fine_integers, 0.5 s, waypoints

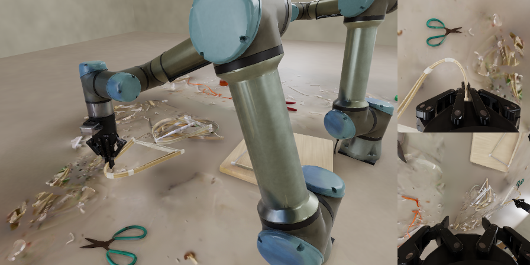R 637 -282 313, 29 50 -82, -35 85 39, 87. L 571 527 107, -8 7 -99, 84 55 -2, 8. Camera -107 822 594, 60 -64 -48, -73 -68 0
63748,-28218,31308,-3859,26499,6610,8733,57071,52676,10703,-14478,-26724,-444,760

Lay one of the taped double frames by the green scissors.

63743,-28218,31309,-3839,26514,6617,8735,52224,63589,4790,-17089,-26127,-389,17
